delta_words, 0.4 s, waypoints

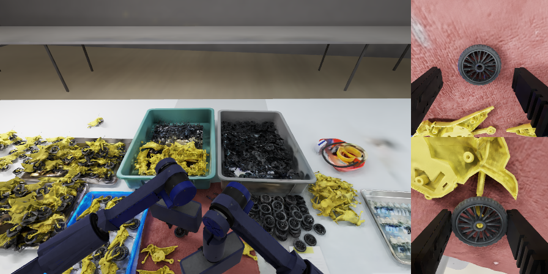R 17 631 177, -1 100 -1, 88 1 47, 36. L -84 618 303, 1 100 1, 94 -1 -35, 51. Base. Camera 653, 0 63 78, 100 0 0

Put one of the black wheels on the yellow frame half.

R right 1 down 2 tipaway 0 open 13 L right 0 tipaway 0 close 1 B500500500
